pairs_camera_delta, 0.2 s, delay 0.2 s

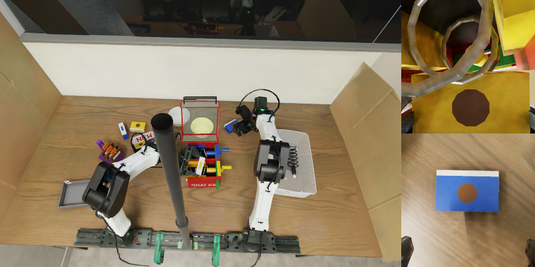R 209 -37 1131, -30 13 95, 82 -47 32, 91. L -6 140 939, 85 39 37, 25 -89 37, 76. Camera 1008, 2 -54 -84

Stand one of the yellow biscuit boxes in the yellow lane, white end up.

R: position x=+0 y=+0 z=+0 grip=+1 | L: position x=+1 y=+2 z=+6 rotation rx=-5.6 ry=+0.0 rz=+0.2 grip=-41
